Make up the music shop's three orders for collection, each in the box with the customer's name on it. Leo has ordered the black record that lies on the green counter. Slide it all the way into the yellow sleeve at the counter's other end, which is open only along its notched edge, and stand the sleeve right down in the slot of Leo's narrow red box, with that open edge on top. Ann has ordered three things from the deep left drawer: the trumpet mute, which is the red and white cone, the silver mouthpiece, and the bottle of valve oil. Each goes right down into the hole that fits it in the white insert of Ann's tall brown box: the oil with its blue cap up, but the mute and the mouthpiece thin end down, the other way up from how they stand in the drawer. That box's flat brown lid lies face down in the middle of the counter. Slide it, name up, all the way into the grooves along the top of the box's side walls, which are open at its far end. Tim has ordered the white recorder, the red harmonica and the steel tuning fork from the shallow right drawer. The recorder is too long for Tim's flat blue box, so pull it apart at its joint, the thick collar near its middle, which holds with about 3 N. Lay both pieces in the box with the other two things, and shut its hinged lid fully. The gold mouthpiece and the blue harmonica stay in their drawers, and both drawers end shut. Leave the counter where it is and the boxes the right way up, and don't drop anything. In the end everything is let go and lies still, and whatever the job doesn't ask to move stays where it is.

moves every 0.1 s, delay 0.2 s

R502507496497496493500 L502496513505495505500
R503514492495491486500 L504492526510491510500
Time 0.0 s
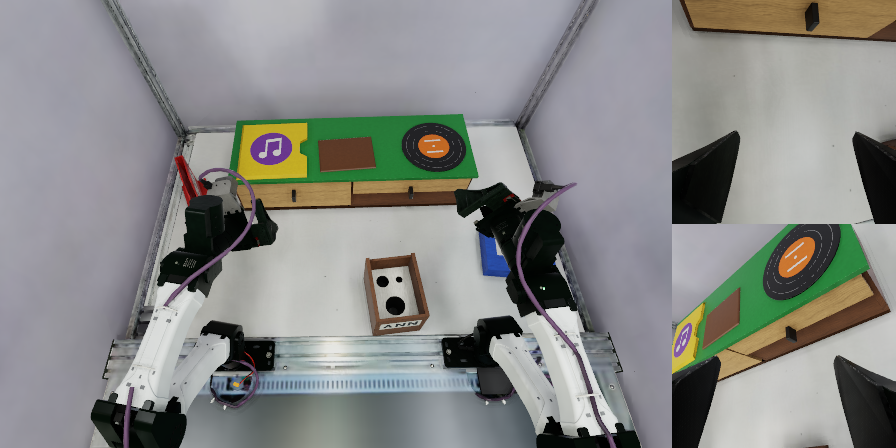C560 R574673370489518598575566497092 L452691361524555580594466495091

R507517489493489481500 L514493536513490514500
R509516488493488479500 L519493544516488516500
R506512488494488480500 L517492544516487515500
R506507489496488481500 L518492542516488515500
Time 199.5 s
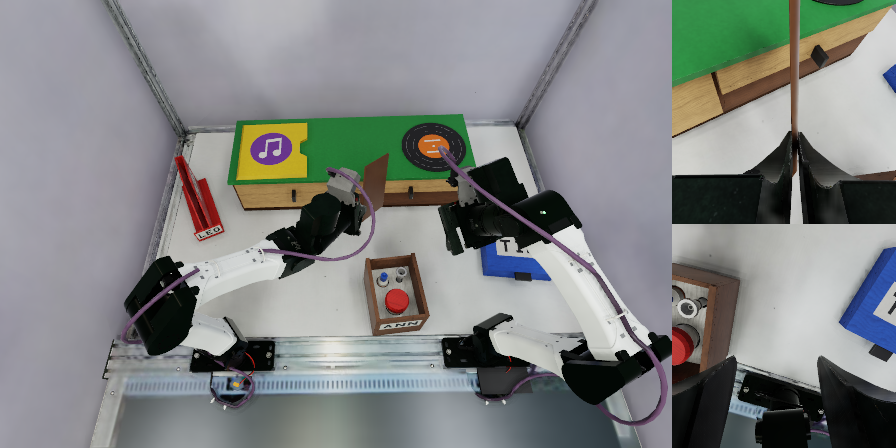C560 R566683349482587545593500536065 L515691374559528576581481444005

L502455506534518502497
L503454507536518501497
L504455508536518500497
L504455508537518499497
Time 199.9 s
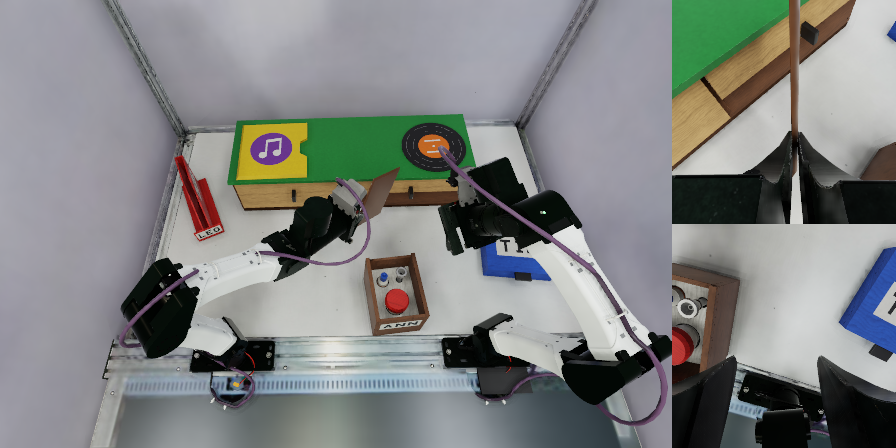C560 R566683349482587545593500536065 L514695372570528566569501427005

L504455509538518499497
L504457510539518498497
L505460511539517499497
L505463511540517499497
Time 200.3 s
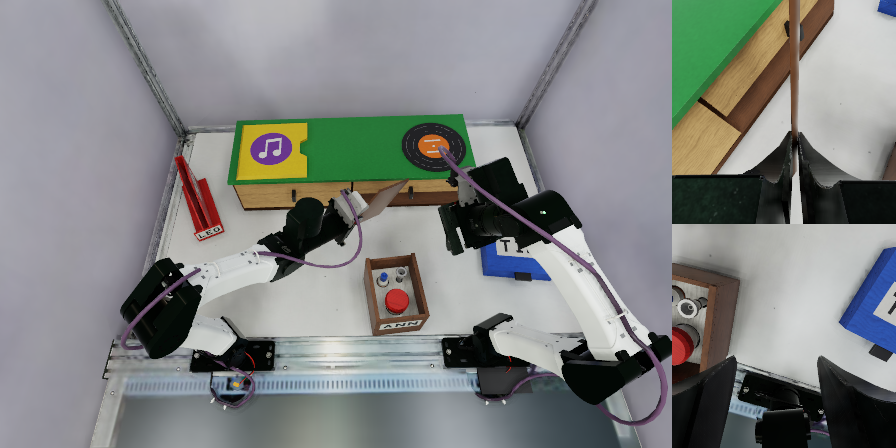C560 R566683349482587545593500536065 L513697372579524556553521418005

L505465511540517499497
L504464511541517498497
L504464511541517497497
L504464511542518496497
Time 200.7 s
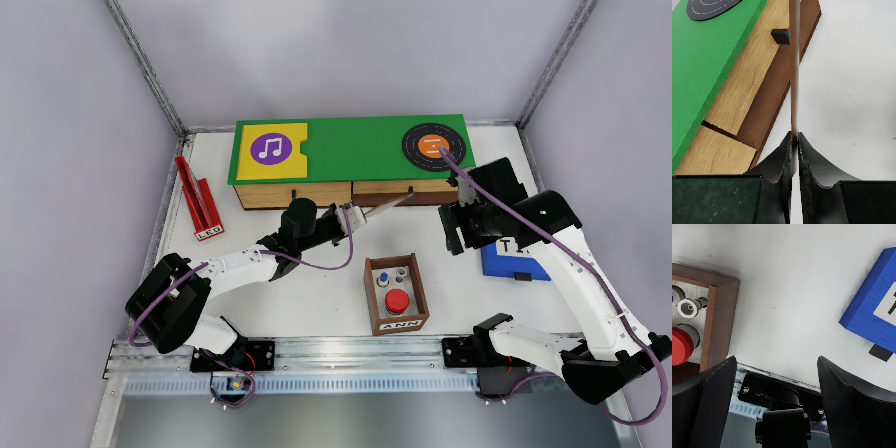C560 R566683349482587545593500536065 L513700373586521546535541416005

L504465510542518496497
L503465510543517495497
L503465509543517495497
L502466509544517494497
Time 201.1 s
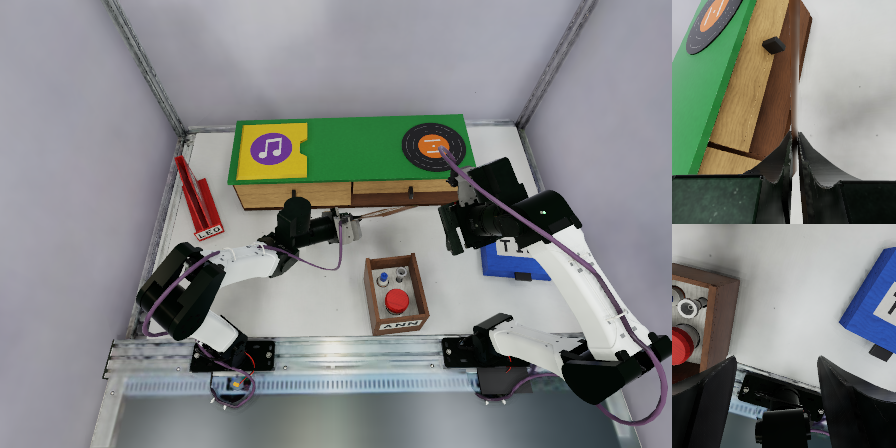C560 R566683349482587545593500536065 L514703374592518534517559421005

L502468509544517494497
R503499505502506500500 L501469508544516494497
R505497509503513501500 L501469507544516493497
R490499511504515502527 L501468507543515492497
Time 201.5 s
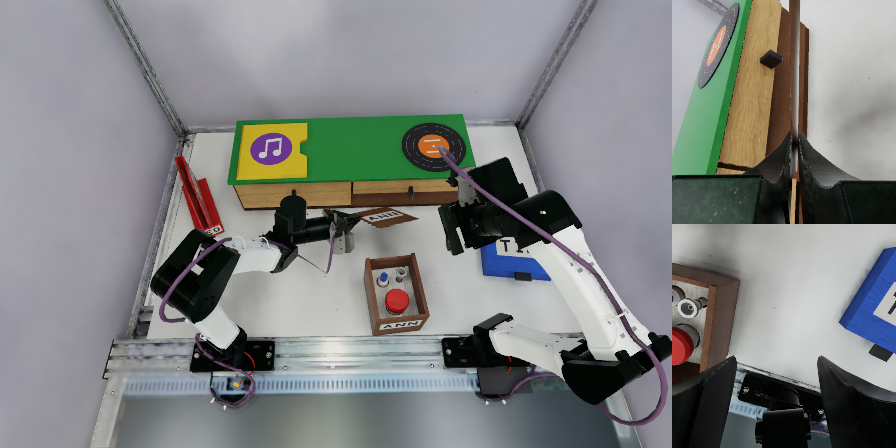C560 R566683349482587545593500536065 L514706376597514521504576435005

R475501514505514502527 L500468508542514492497
R467502514505511501520 L500467509538512491497
R463503517506513501500 L501464510538512491497
R463502519507515501500 L501463512539512490497
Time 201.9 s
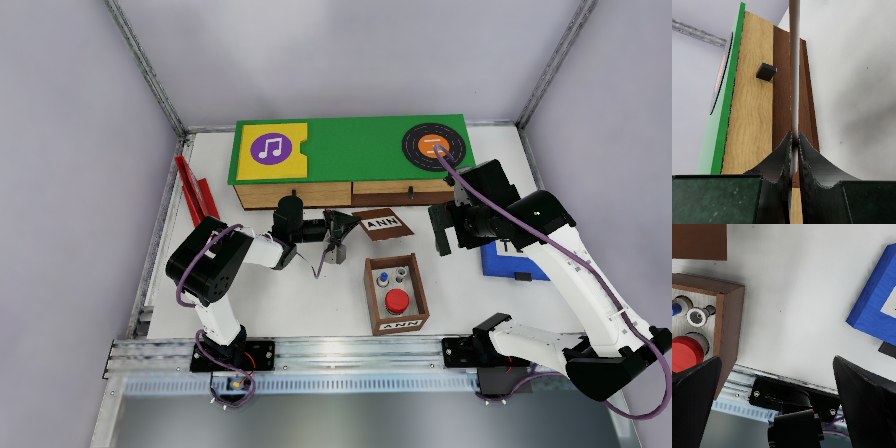C560 R560684349484587546595501531091 L513710376599512510495587451005

R466498519508515502500 L502462513538510490497
R463498519508514502500 L500466515536509490497
R465498519507513502500 L500469516534507490497
R466498517507511502500 L499470517532506490497
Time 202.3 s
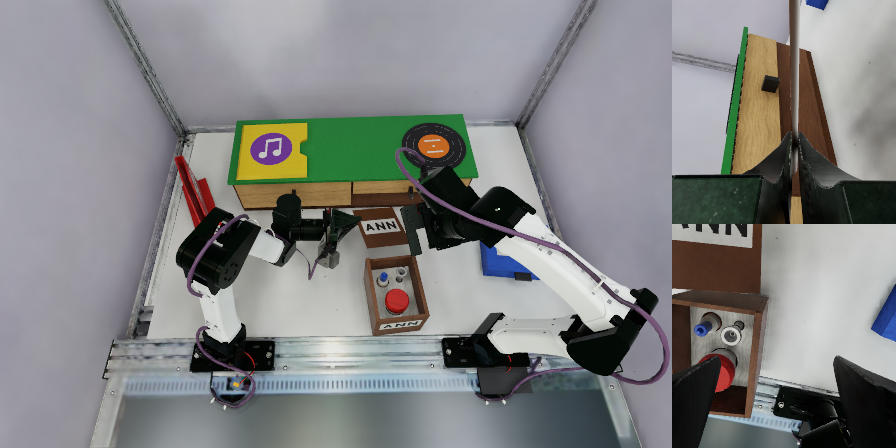C560 R548686351488587548597500524091 L514711377600509501492594468005

R477497515506510502500 L499468516528504491497
R482497513506509502500 L499469511525503491497
R484495513506508501500 L500469509523502492497
R483496512506507501500 L500472508522502492497
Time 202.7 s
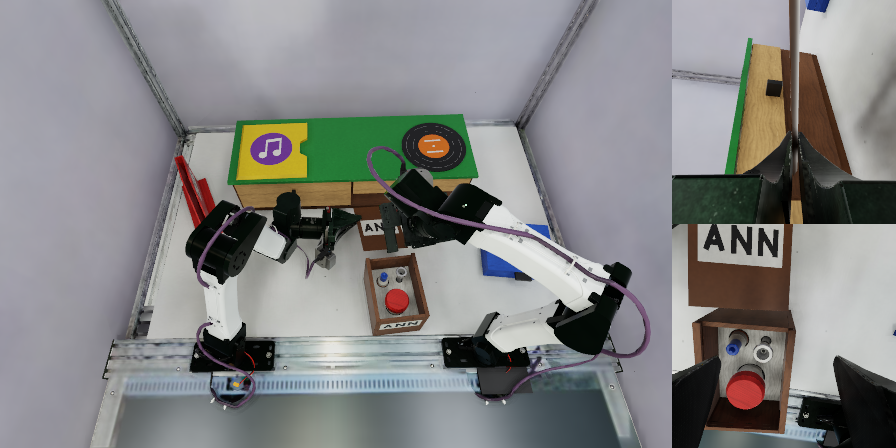C560 R540687352490586550598500519091 L514712378600507496493597479005

R484498512505506500500 L499474509520501493497
R488498511505506500500 L499474509519501493497
R490497510505505500500 L499474509519501493497
R490496510505505500500 L499474509518501493497
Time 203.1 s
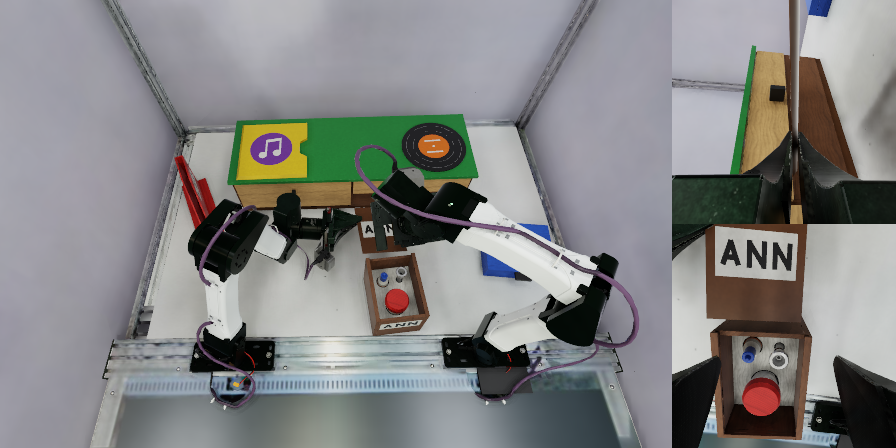C560 R535688353492585551599500517091 L514713378600506494493598483005

R490497509505504500500 L499475510518500493497
R490497510505504500500 L499475510518500493497
R493497509504504500500 L499474510518500493497
R496496509504504500500 L499473510517500493497
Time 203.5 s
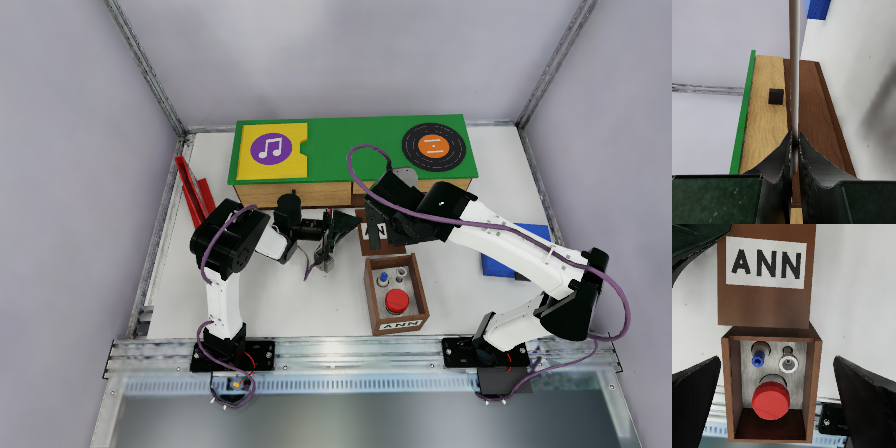C560 R532688354492585552599500516091 L514714377600506493493599485005

R498496509504504500500 L498472511516499493497
R499496508504503500500 L498471511516499493497
R500497508504503500500 L498472511516499493497
R500497507504503499500 L498473511515499493497
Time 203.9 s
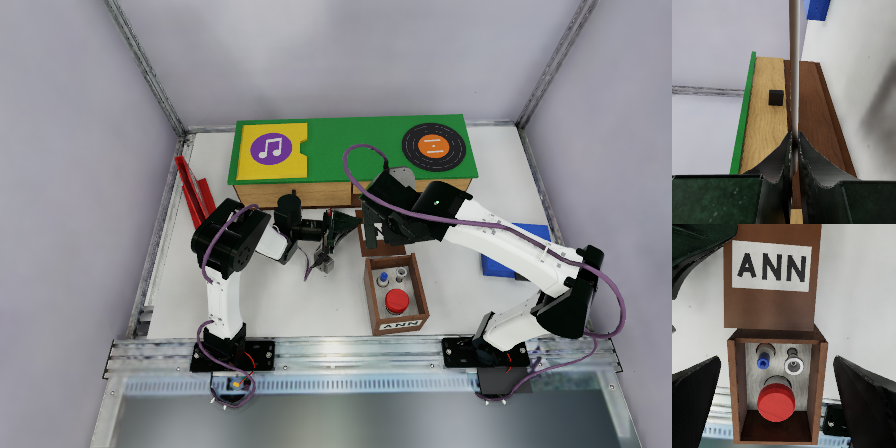C560 R531688354492585552599500515091 L514714377600506492493599486005

R500497507504503500500 L499474511514499494497
R499498505503502500500 L500478508512499495497
R499499503 L500485504509500496497
L500491500506500498497
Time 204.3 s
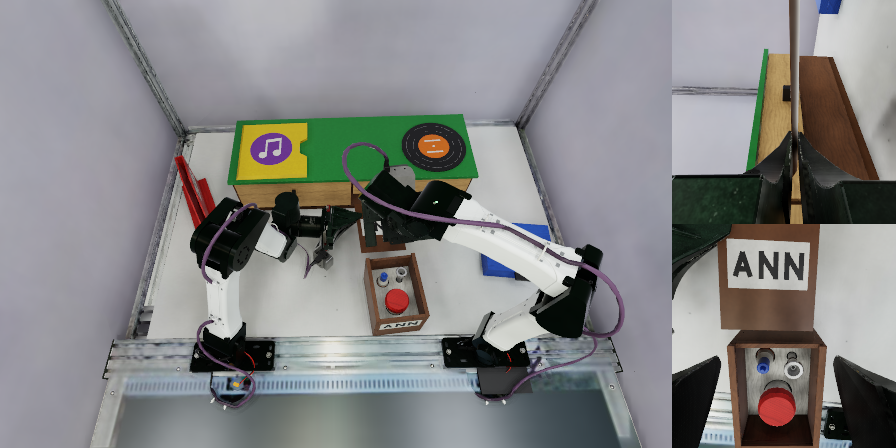C560 R531687356494583555599499512091 L514709380600503494497600495005

L500494500503500499497
L500498501
hold
hold
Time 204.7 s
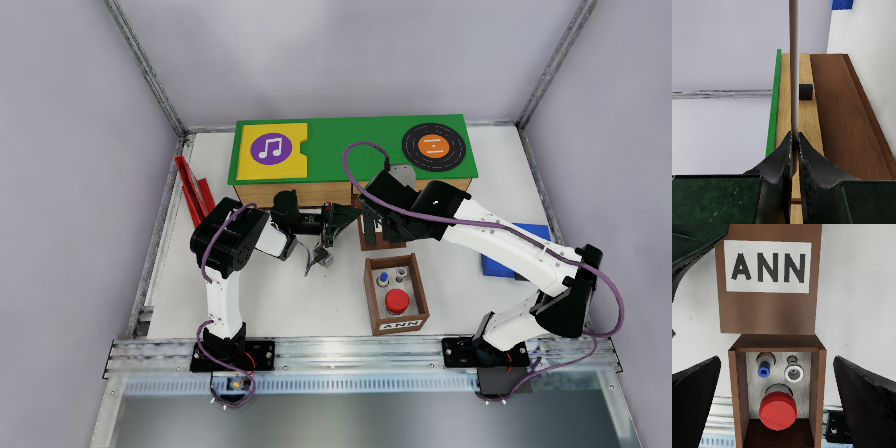C560 R530687356494583556599499512091 L514707380600501493499600500005

L502499498
L504499496500501500497
L505499495
L505499495500501500497
L507499493499502500497
L508499492
L509499491500503500497
L509499490
L508499492500503500497
L509499491
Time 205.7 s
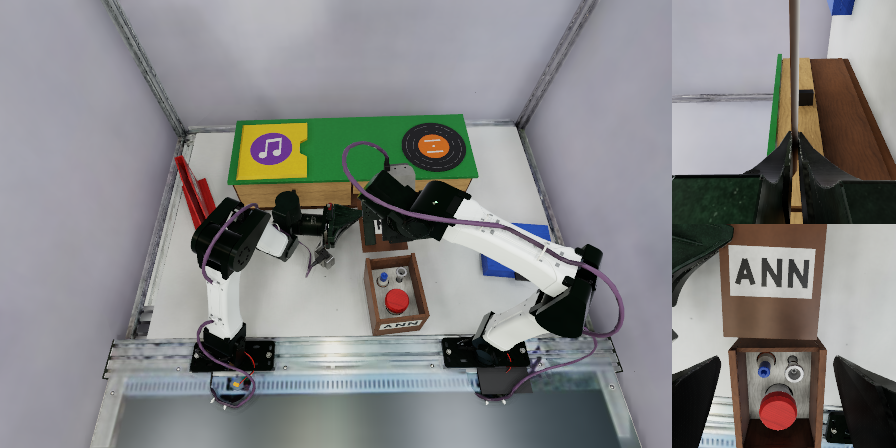C560 R530687356494583556599499512091 L515707378600501491499600500005

L509499490499503500497
L509499491
L507499493
L505499495
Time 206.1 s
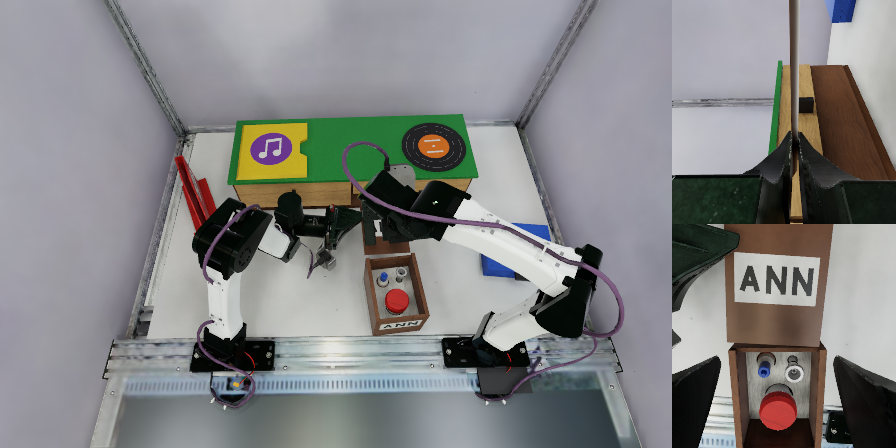C560 R530687356494583556599499512091 L517707376599501489499600500005

L504499495
L504499495
L505499493
L505499491
L503499491
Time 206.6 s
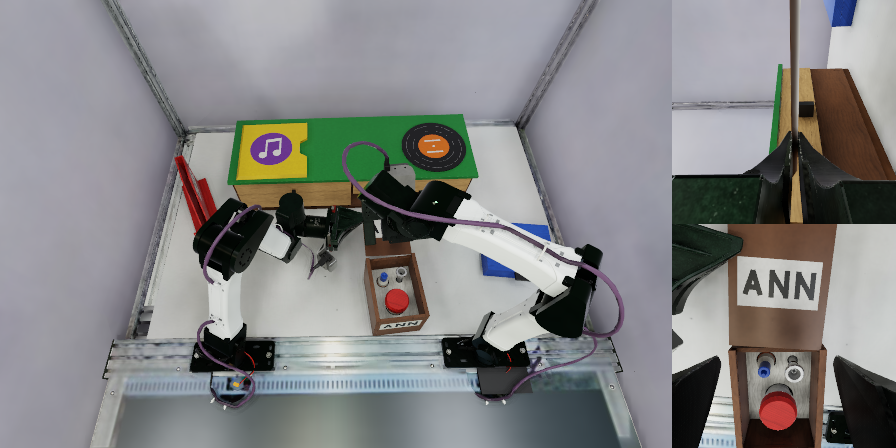C560 R530687356494583556599499512091 L518707376599501489499600500005

L501499489
L499499487500499500497
L498499486500498500497
L498499484499497500497
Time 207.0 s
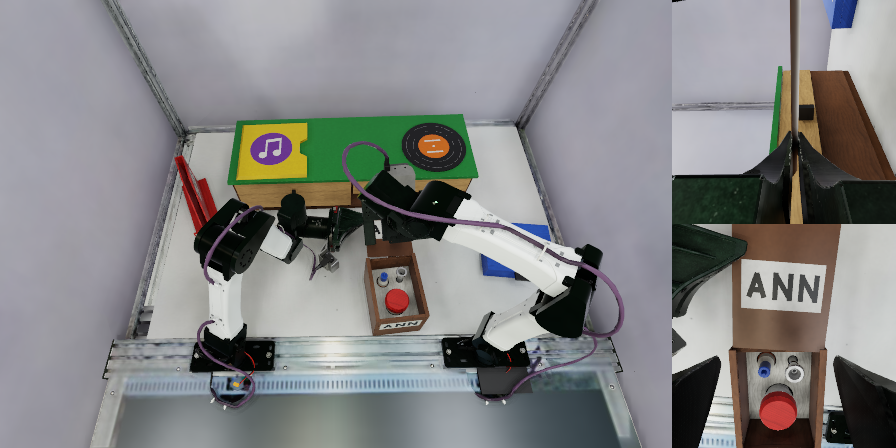C560 R530687356494583556599499512091 L519707375599501489499600500004

L498499483
L499500482499499500497
L498499482499499500497
L497498483500498499497
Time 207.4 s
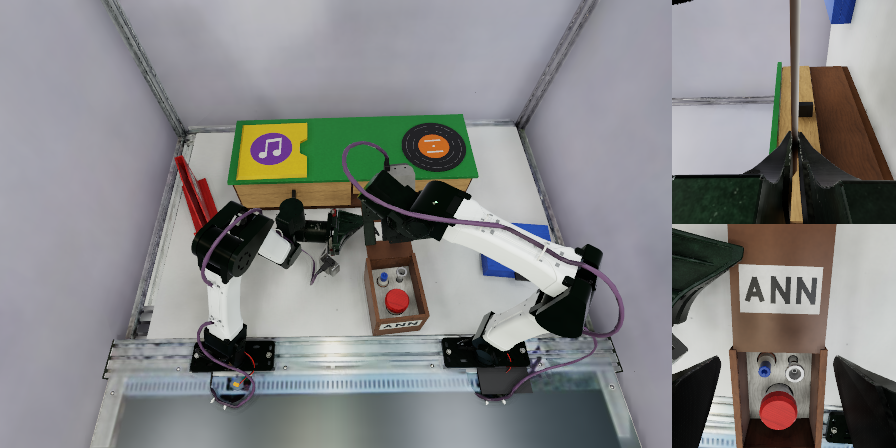C560 R530687356494583556599500512091 L518707373600502493498600500005

L495499487499496499497
L495499487499496499497
L494499489499495500497
L493499493499494500497
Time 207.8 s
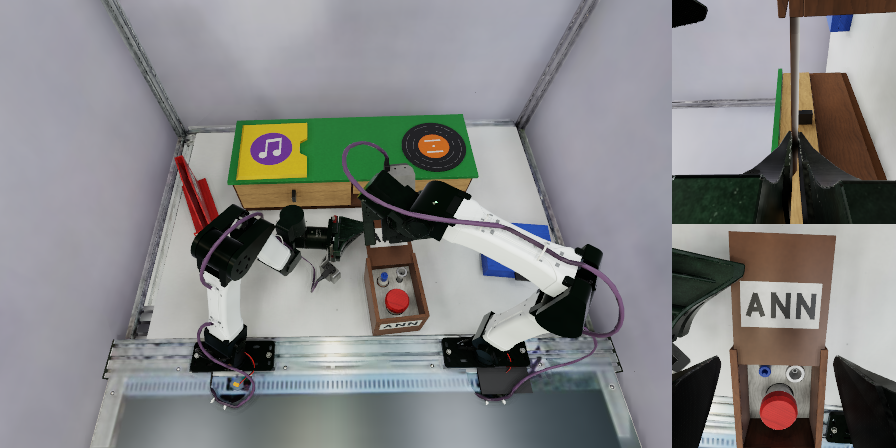C560 R530687356494583556599500512091 L519707368600501492499600501005

L493499496499495500497
L494499498499496500497
L495499498
L495499498
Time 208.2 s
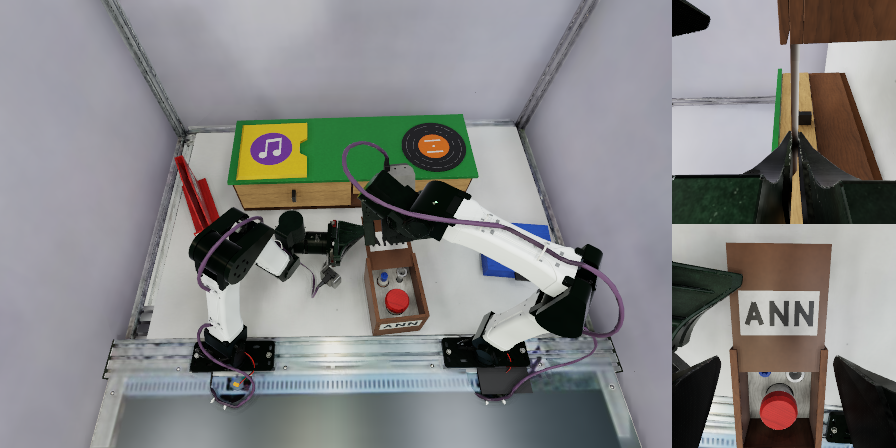C560 R530687356493583556599500512091 L518707367600502496498600500005

L495499498
L496499498
L496499498
L497499499
L498499499
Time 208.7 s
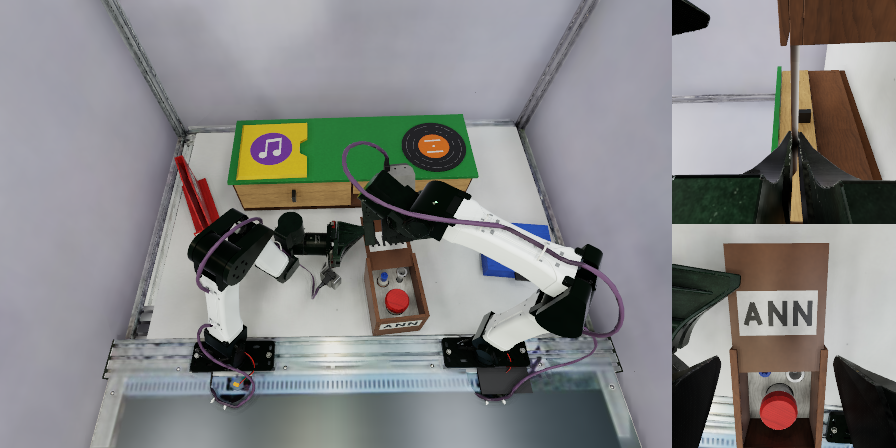C560 R530687356493583556599500512091 L517707367600502498498600500004

hold
hold
hold
R498508512493498499460 L500499499500501499537
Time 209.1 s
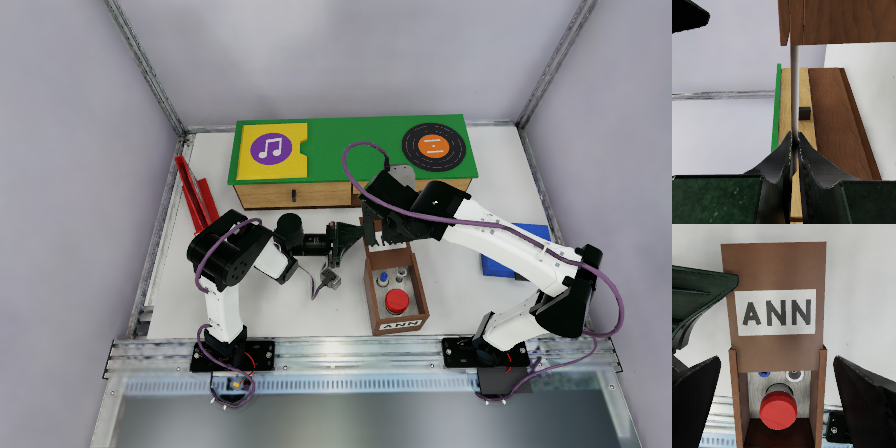C560 R530687356493583556599500512091 L517708367600502499498600500004

R496516524486495498460 L500499499500501499537
R495518527485494498460 L500500500500501500532
R499518533484496498469 L500505496499503501500
R500516531484495498474 L501507493499505502500
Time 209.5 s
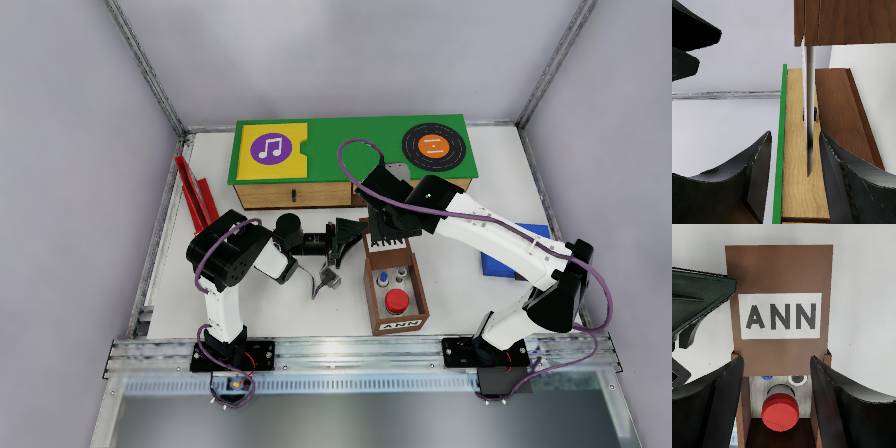C560 R529691362495588548599499513049 L517705366600500498501600502040

R500511533484496499486 L501507491499506502500
R501512536487498499500 L489510494497505503500
R502512535489500499500 L477514498495503504500
R500509536492500500500 L467517500492501505500
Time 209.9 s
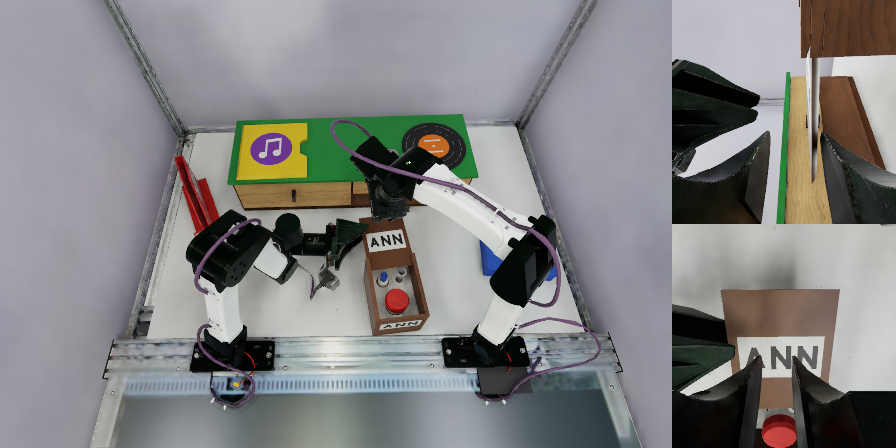C560 R527697373496594535599499514023 L517705364600499493501600502040

R500505529494501500500 L471518501492501505500
R503503518495500500500 L472507501493501504500
R506501507496500499500 L471497503495501503500
R507498502497500500500 L469491505496500503500
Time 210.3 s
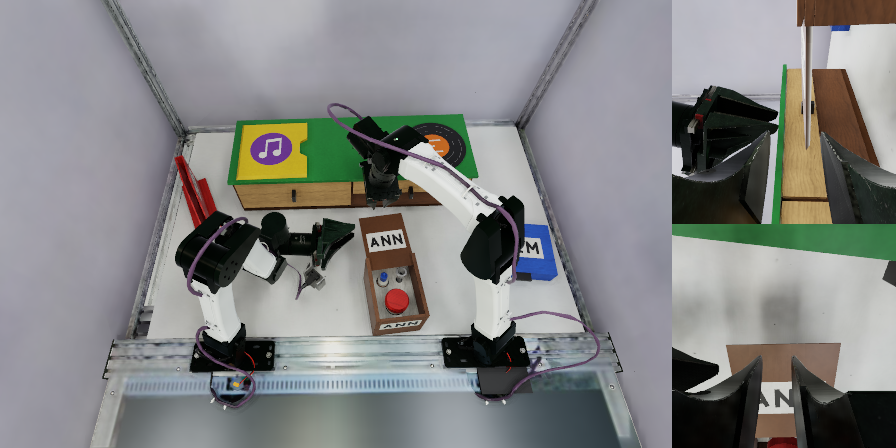C560 R524701384496595530599500513023 L507706365600501494499600499040

R504496505499500501500 L469486507498499502500
R502496509501500502500 L473487506497499502500
R500496511502500502500 L474486506497499502500
R501497510 L481493506496499502500
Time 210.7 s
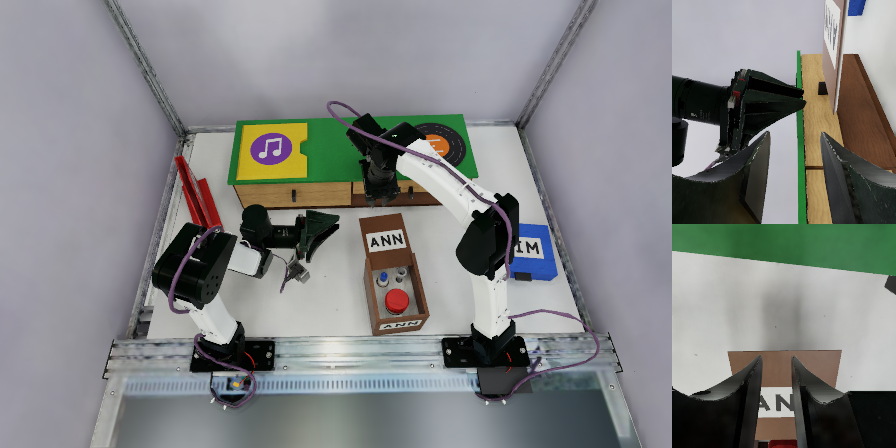C560 R524701385495596529599501513023 L497696367600500497500600503040

R502510513 L490500505496500502500
R502524515 L499508504495501502500
R506538512499500500500 L501512505494501502500
R511549507496501497500 L501510506495501502500
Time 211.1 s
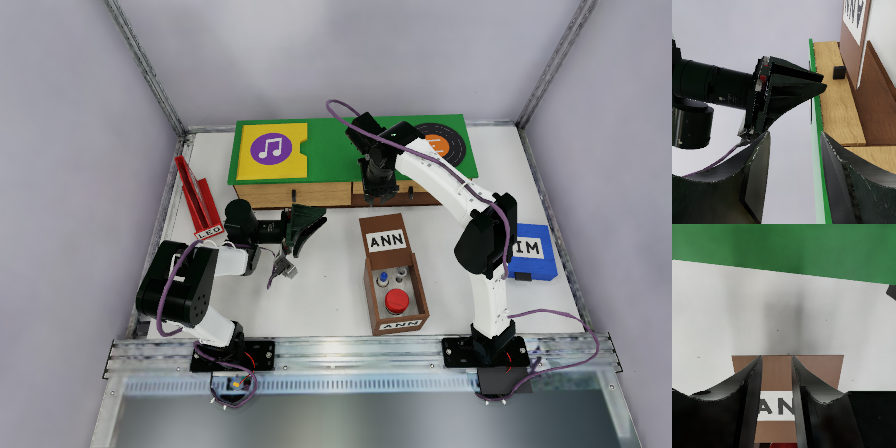C560 R523702387494595531599502514023 L492692368600500498500600504040

R509536506497501498500 L501509507496500502500
R505520508 L502509507496500502500
R504506501 L502507506497500501500
R506500491 L501507505
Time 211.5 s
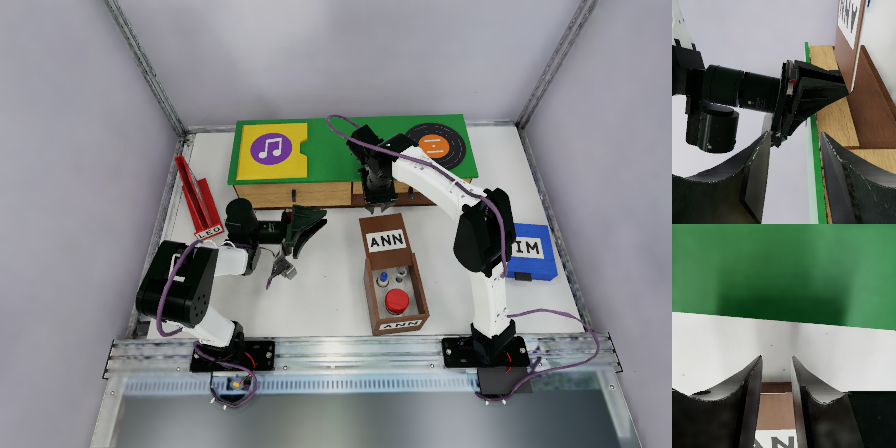C560 R524714387498596527599499513023 L492693368600501497500600502040

R508499482 L500506503
R509493478 L500502502
R505483478504502503500 L500498501
R504483471502502503500 L500498501
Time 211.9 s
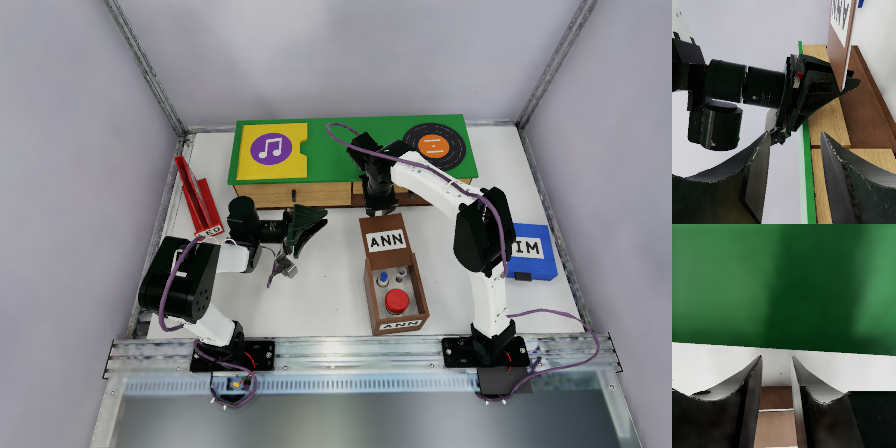C560 R526717385499597526599498513023 L492695369600501497499600499040

R505487461
R506492454
R509496447496502499500
R510499440493502498500
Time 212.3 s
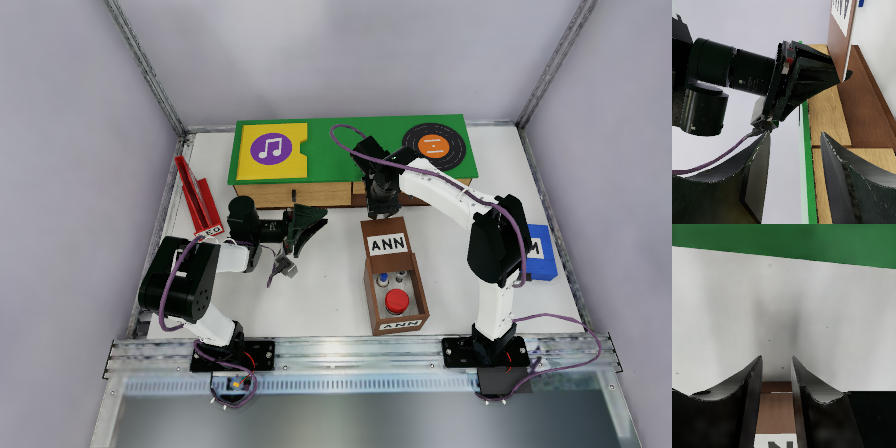C560 R526713381495594534599501512023 L492695369600501497499600499040

R510502449491501497500
R511503453491501498500
R512503459492501498500
R512501463495502498500
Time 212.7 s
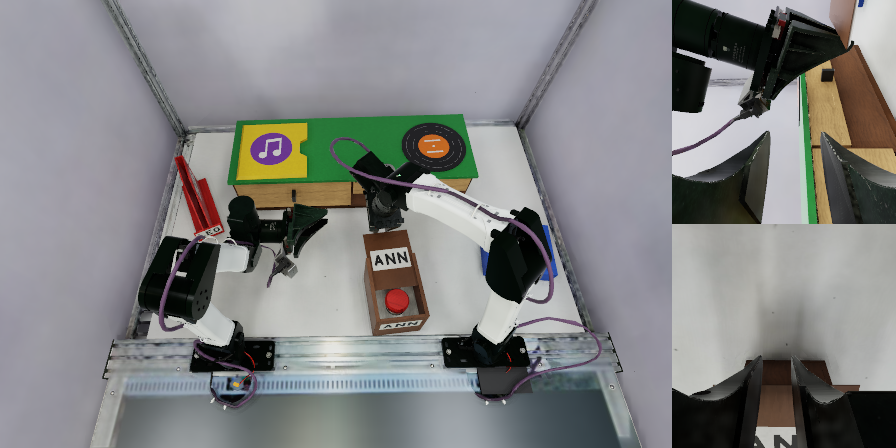C560 R526712369495595532599501513023 L492695369600501497499600499040

R510498471496501499500
R509496476497501499500
R510497480498502499500
R510498479497502499500
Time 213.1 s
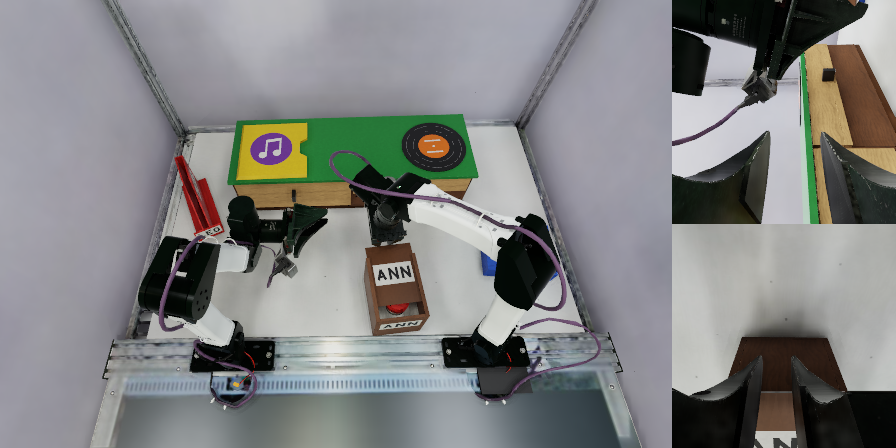C560 R527713362496595529599500513023 L492694369600501497499600500040

R509498481
R509498483
R510499482
R510499481498501499500
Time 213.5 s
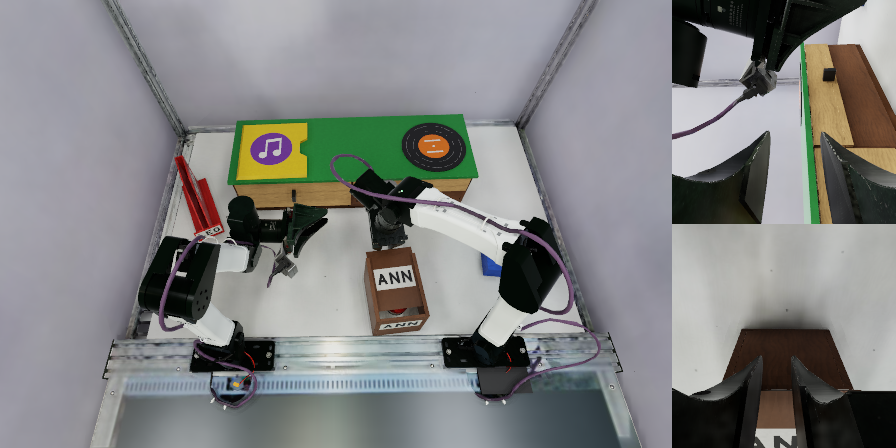C560 R528712359496596529599501513023 L492694369600501497499600500040

R509498481
R509497485
R508498488
R509499490
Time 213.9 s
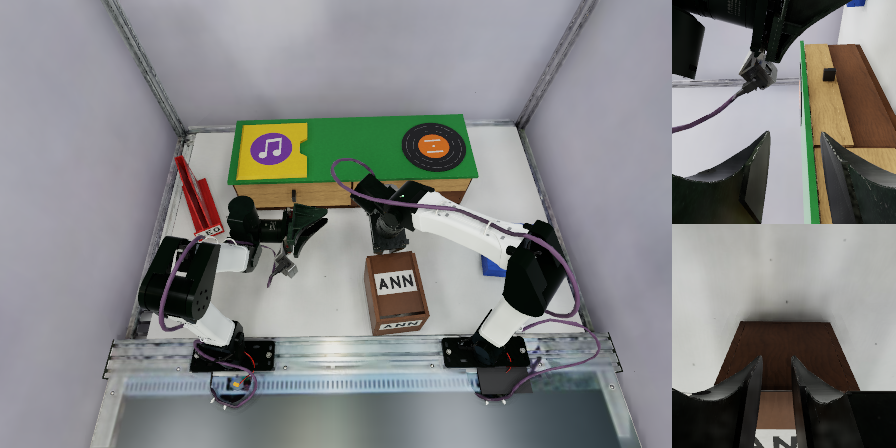C560 R528713356495596529599501513023 L492694369600501497499600500040

R509499491
R509499491
R509498491
R508498492
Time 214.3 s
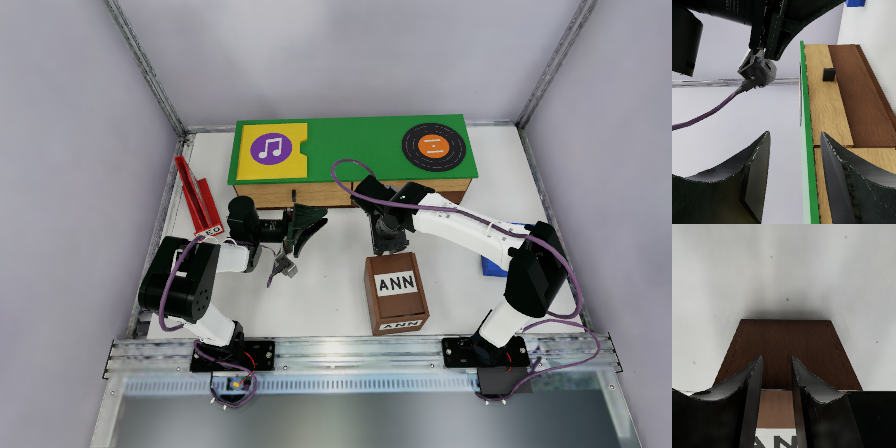C560 R528713356495596528599501513023 L492694369600501497499600500040

R506499494
R503500497
R503502497
R502502497
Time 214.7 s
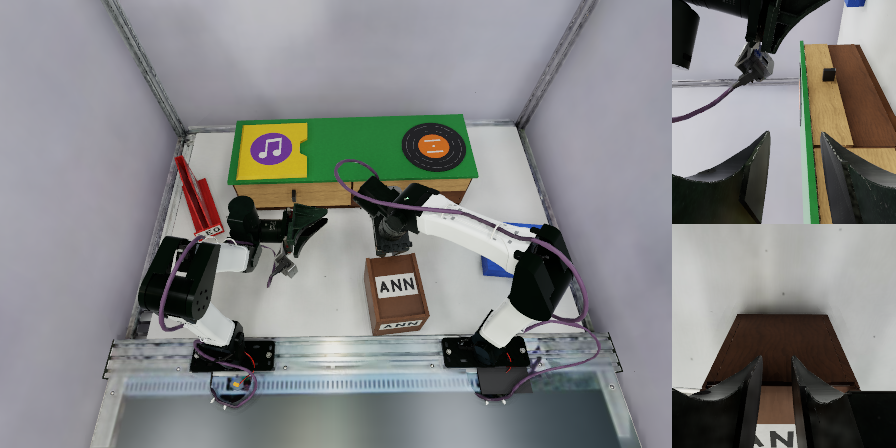C560 R530712355495596529599501512023 L492694369600501497499600500040

R502502495
R502502492
R502502492
R502502492
R502502492497499498500
R502502492497499498500
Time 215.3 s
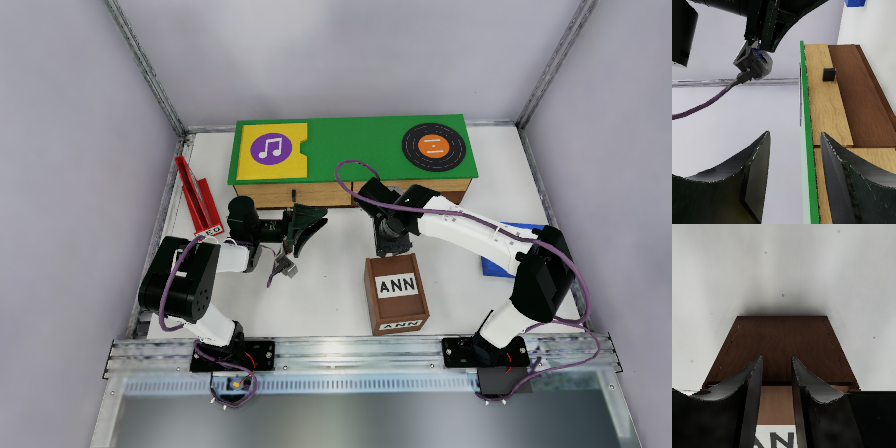C560 R530712355496595531599501511023 L492694369600501497499600500040

R502502493497499499500
R502502493497499499500
R502502493497499499500
R502502493497499499500
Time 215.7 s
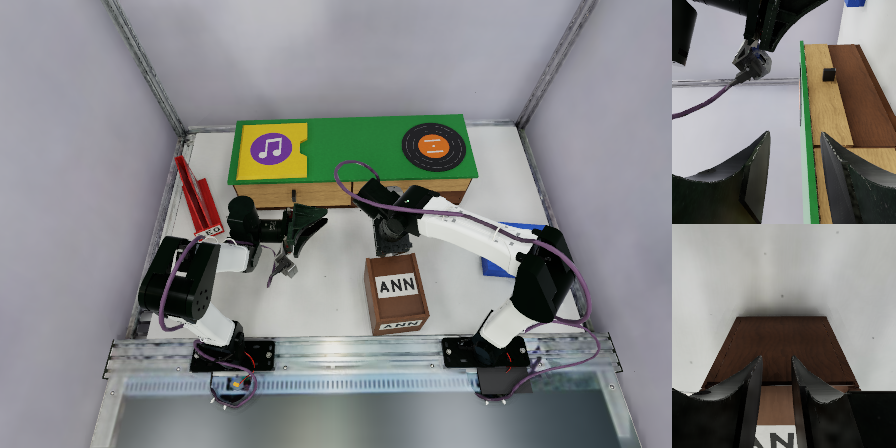C560 R530711355496595531599500512023 L492694369600501497499600500040

R500500500500500500500
hold
R500500501
R500499502
R499499503
R499499503
R499499504
R499498505
R499498506
R499498507
R498498508
R498498509
R498497510
R498497511
R498483516499501500500 L496504504497495503500
R498470521 L493507509493490505500
R497462524499502501500 L491508511492487506500
R499459532503507507500 L487505513492484507540
R501459540508511511500 L484506516492481509540
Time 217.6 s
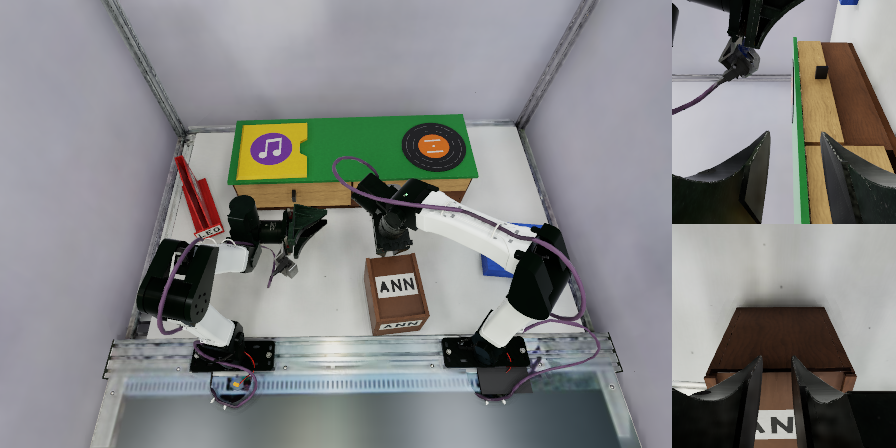C560 R530706354498597526599500511023 L492696370600504503496600494040

R502467540509512512500 L485507514493483508540
R504471544512516515540 L483505515493480509514
R507472547514519518540 L481504518492478510510
R512472552516523520540 L477502520491475511500
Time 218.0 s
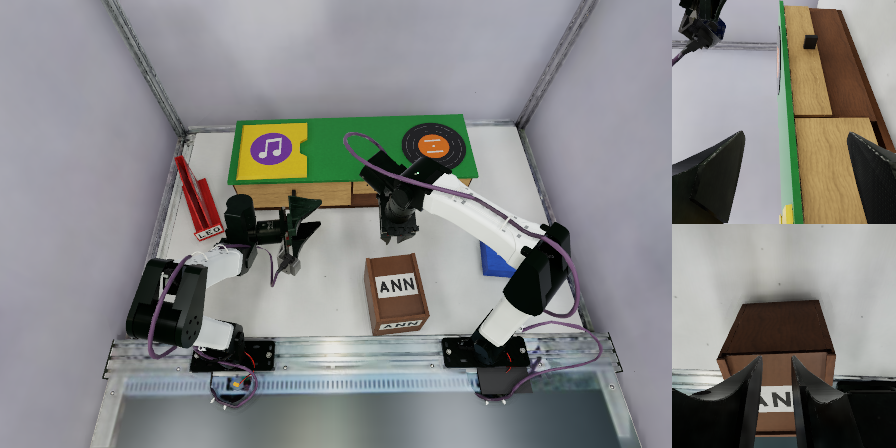C560 R532699358495597524600504502033 L488697374598511518491599485090

R515473556518526522532 L475498521492474512500
R515479557518526522527 L474497521491473512500
R515483558518526521514 L474498521490472512500
R515484561518526521500 L474499519489472512500
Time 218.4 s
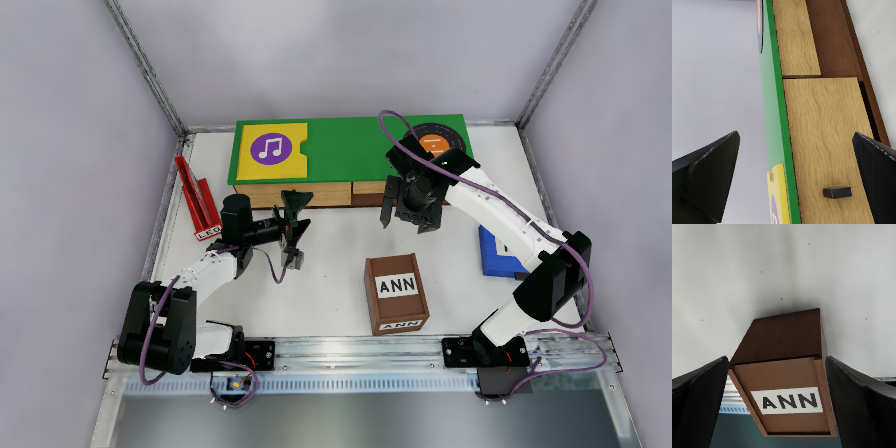C560 R539695365488595530596518480091 L480697379589523540486596476091

R516483562519527521500 L475499518489472512500
R518482563520527521500 L474498519490471511500
R519481563521527521500 L473497518490471511500
R521480564521527520500 L472496518491470511500
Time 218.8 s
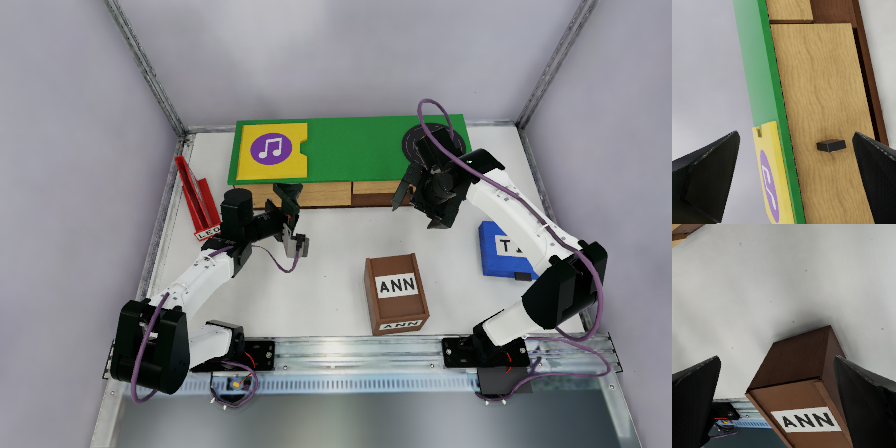C560 R546696373483592536584532457092 L473697384573538557483591462091

R522480565522527519500 L471494518491470511500
R524481565522527519500 L471494518492470511500
R526481564522528518500 L471497518491470511500
R528480564523528518500 L472500517491470510500
